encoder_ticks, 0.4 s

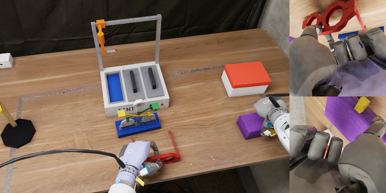R joints -83 -58 0 -124 -74 -23 43, 445 -443 70, 1 -51 -86, -95 27 -18, 92, tips -77 -107 229, -76 -217 230, -30 -142 132, -9 -145 128, 10 -152 121. L joints 68 37 41 -125 47 30 -1, 396 -31 53, 9 -49 -87, 99 9 5, 9, tips -51 163 211, -51 182 213, -24 158 120, -4 160 116, 15 165 107. Camera 37 98 885, 59 -13 -79, -22 -98 0
1108,1390,2050,642,1211,1791,2538,92,-77,-107,229,-76,-217,230,-30,-142,132,-9,-145,128,10,-152,121,2826,2463,2514,622,2581,2386,2039,9,-51,163,211,-51,182,213,-24,158,120,-4,160,116,15,165,107

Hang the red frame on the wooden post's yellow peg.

1108,1390,2050,642,1211,1791,2538,95,-77,-107,229,-76,-217,230,-30,-142,132,-9,-144,128,10,-152,121,2826,2471,2505,563,2595,2419,1990,0,-51,163,211,-51,182,213,-25,158,120,-4,160,116,15,165,107
